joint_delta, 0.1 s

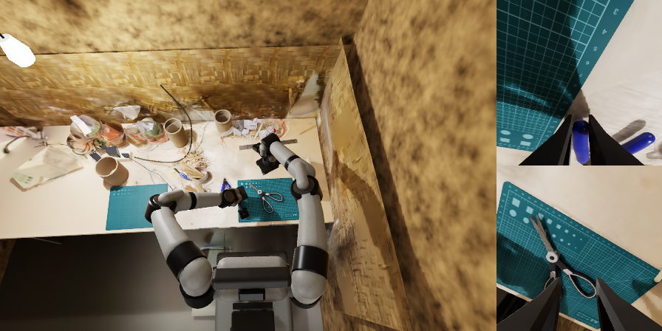R joints -79 5 -92 -43 95 65 -14, 476 -78 121, -9 9 -99, 51 -85 -13, 31. L joints -68 29 -103 -96 -36 14 -51, 383 78 15, 23 11 -97, -41 91 0, 14. Camera -12 -2 1251, 42 1 -91, -2 -100 -2

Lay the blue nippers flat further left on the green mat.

R502500506505492503484501 L500496500500497506499486
